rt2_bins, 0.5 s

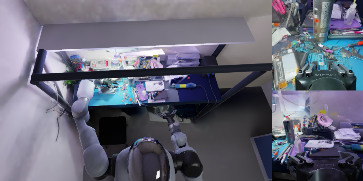R 415 -211 121, 95 16 -28, 16 -99 -3, 102. L 660 172 29, 10 -70 -70, -99 -14 1, 28. Camera 9 39 1302, 42 -2 -91, -5 -100 0

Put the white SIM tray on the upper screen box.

0 128 128 128 128 128 128 0 131 120 123 135 129 125 189
